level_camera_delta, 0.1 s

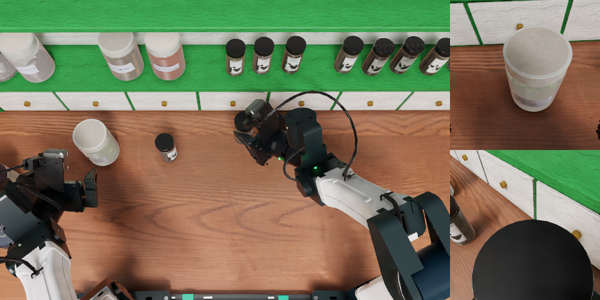R 41 775 349, -68 45 57, 64 -1 77, 43. L -329 765 245, 4 55 83, 100 2 -7, 102. Camera 906, 0 93 36, 100 0 0

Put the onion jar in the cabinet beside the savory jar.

R537478515500519501488 L501522489516517494501
